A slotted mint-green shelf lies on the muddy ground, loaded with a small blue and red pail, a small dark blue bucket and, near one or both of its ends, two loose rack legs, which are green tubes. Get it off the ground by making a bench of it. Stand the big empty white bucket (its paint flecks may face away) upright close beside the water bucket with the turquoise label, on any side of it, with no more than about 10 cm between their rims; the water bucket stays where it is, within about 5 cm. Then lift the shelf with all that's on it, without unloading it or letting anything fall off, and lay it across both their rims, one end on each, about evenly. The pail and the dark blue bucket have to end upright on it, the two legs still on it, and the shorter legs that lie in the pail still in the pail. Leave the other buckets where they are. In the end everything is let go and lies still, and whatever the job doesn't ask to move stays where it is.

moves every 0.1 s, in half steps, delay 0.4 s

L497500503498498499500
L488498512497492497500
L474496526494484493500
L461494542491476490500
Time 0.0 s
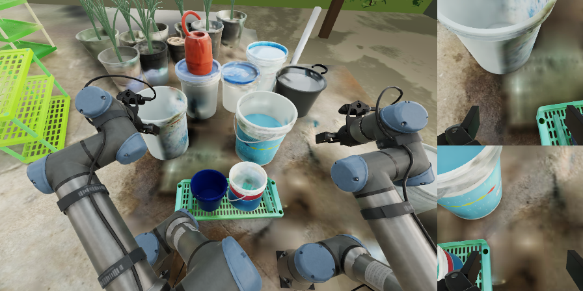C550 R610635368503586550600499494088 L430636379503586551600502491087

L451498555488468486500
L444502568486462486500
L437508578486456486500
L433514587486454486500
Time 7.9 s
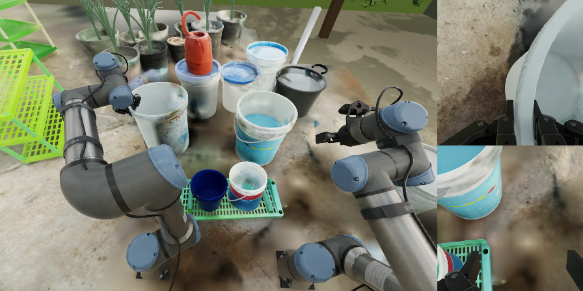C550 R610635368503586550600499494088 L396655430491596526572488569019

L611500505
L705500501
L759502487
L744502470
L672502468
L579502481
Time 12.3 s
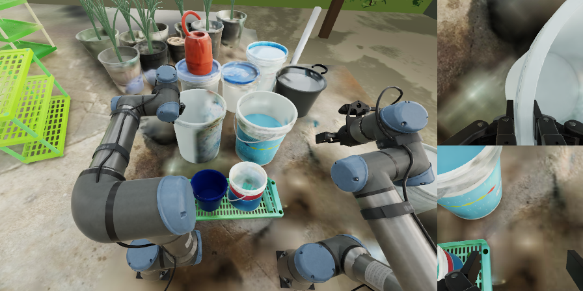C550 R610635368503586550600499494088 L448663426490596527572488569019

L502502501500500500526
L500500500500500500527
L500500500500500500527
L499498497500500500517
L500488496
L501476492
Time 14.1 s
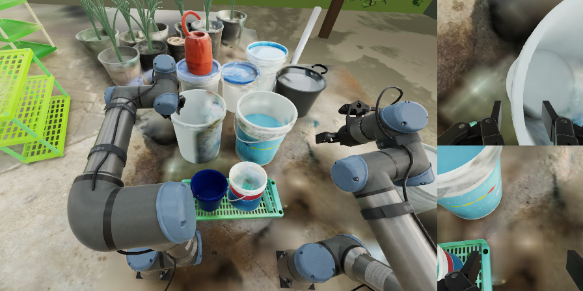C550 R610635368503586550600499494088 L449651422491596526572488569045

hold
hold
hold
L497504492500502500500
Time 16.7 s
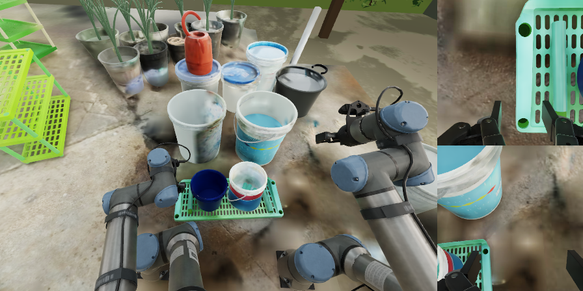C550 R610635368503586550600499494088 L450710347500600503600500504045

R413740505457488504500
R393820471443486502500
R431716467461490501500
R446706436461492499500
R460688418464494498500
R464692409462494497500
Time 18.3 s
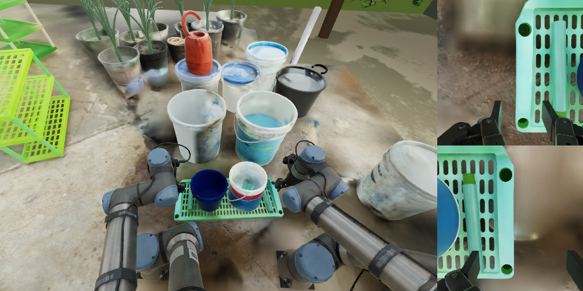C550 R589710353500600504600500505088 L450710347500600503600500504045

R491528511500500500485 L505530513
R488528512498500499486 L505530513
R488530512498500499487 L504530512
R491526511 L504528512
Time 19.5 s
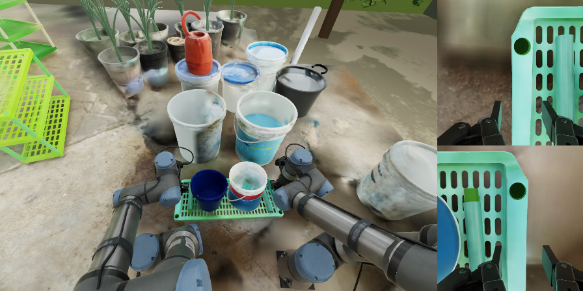C550 R585724359500600504600500505044 L452724354500600503600500504045

R499522502 L502522501
R499518502 L501518503
R500516500 L499518502
R500514500 L500514500
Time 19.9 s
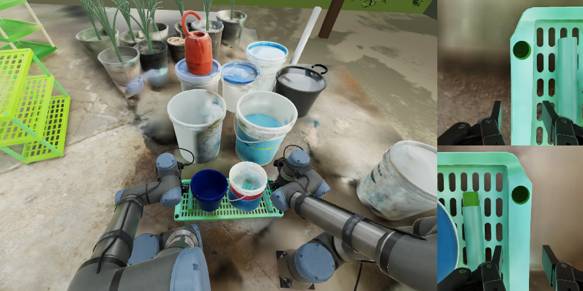C550 R584727360500600504600500505044 L453727355500600503600500504045

R500512500 L500514500
R500512500 L500512500
R500512500 L500512500
R501512498 L501510498
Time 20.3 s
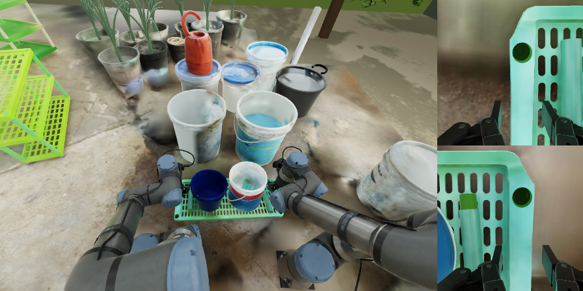C550 R584730361500600504600500505044 L453730355500600503600500504045

R501510498 L501510498
R501508498 L501510498
R500508500 L500508500
R500508500 L500508500
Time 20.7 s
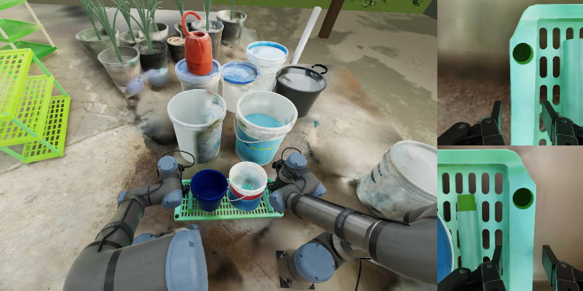C550 R584732361500600504600500505044 L453732355500600503600500504045

R500508500 L500506500
R501506498 L501506498
R501506498 L501506498
R501506498 L501508498
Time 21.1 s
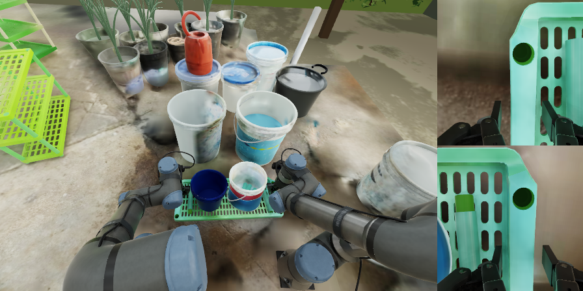C550 R584734361500600504600500505044 L453734355500600503600500504045

R500506500 L500508500
R500506500 L500506500
R500508500 L500506500
R501508498 L501506498
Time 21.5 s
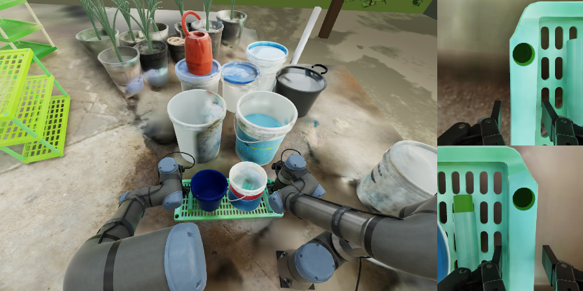C550 R584735361500600504600500505044 L453735355500600503600500504045

R501506498 L501506498
R501506498 L501506498
R500504500 L500504500
hold
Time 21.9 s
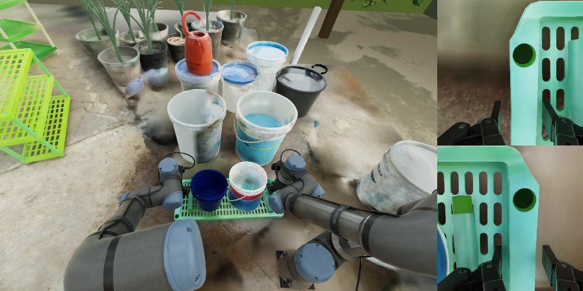C550 R584736361500600504600500505044 L453736355500600503600500504045

hold
hold
R500500500500502500482 L500500500500500500482
R500500500500502500482 L500500500500500500482
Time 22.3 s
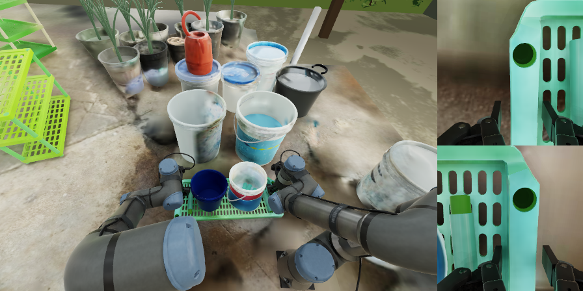C550 R584737361500600503600500505044 L453737355500600503600500504045

R500498500500500500483 L500500500500500500481
L501498498
R500498500500500500472 L503498499500500500472
R500498500500500500472 L501498498500500500472
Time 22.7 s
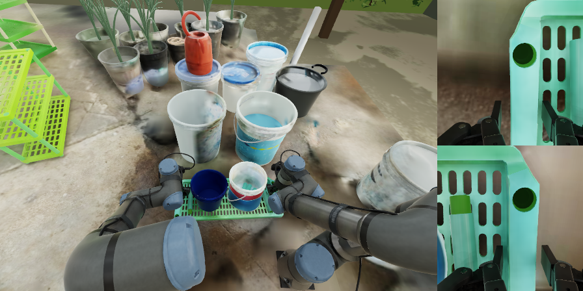C550 R584737361500600503600500504035 L453737355500600503600500504037

R499498502500500500472 L502500501500500500472
hold
hold
hold
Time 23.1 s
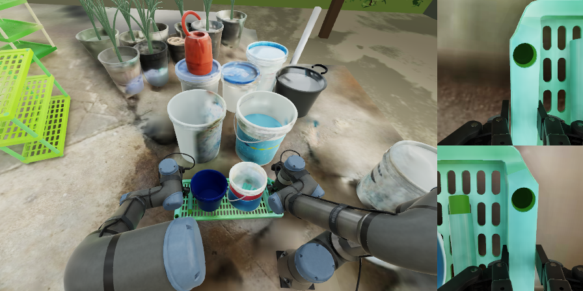C550 R584737361500600503600500505029 L453737355500600503600500504028

hold
R497486501 L501486503
R497474501 L500474504
R499466502502502501490 L500466506
R498468504 L501468507
R498468504 L501468507
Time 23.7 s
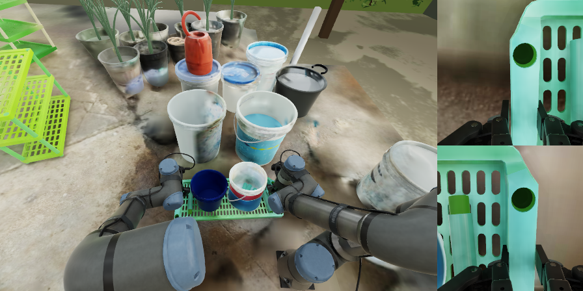C550 R584736361500600503600500505028 L453737355500600503600500504028

R498466504 L501466507503502499490
R499464502 L501466507
R499466502 L501466507
R499466502 L501466507
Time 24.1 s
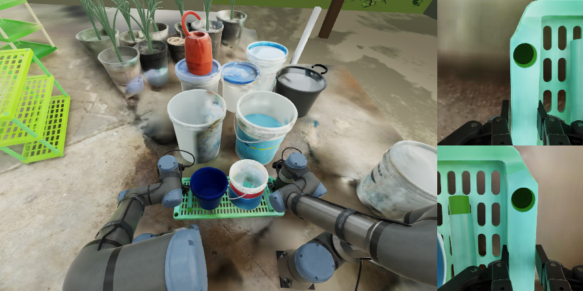C550 R584731361500600504600500504029 L453731356500600503600500504028

R498468504 L501466507
R499466502502502501490 L501466507
R499468502 L501468507
R499466502 L501466507
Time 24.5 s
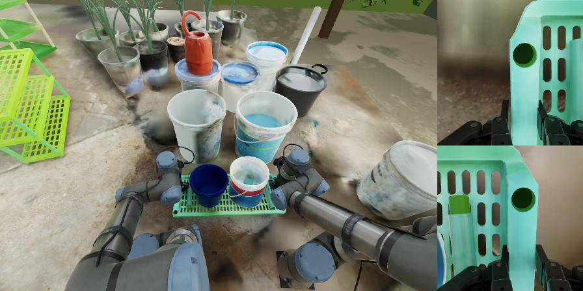C550 R584725361500600504600500504028 L453725357500600504600500503028

R498466504 L501466507502502501490
R499466502 L501466507
R499468502 L502468505
R498466504 L502468505
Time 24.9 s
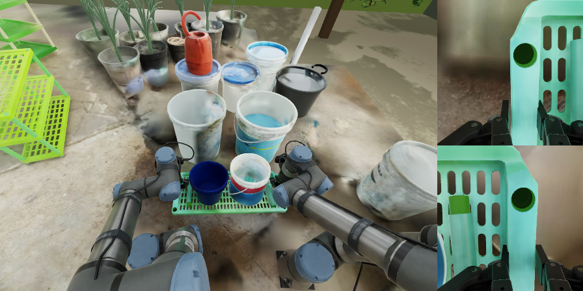C550 R584719361500600504600500503028 L453720358500600504600500503028

R498466504502502501490 L502466505
R498466504 L501466507
R499466502 L502466505
R499466502 L502466505
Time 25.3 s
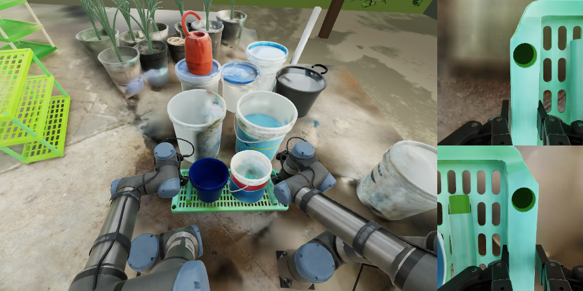C550 R584714362500600504600500503028 L453714359499600504600500502028

R499466502 L502466505503502499490
R498466504 L501466507
R498466504 L501466507
R499466502502502501490 L501466507
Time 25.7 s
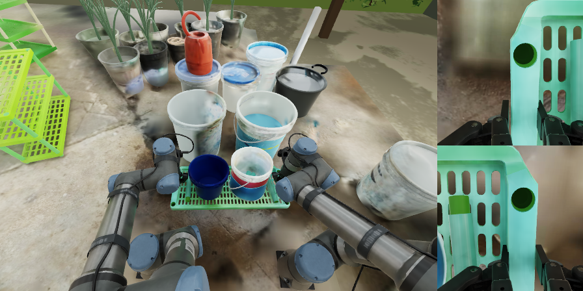C550 R584708362500600505600500502029 L453708360499600504600500502028

R499468502 L502466505
R499466502 L502466505
R499466502 L500468504
R499466502 L501468507500502500490
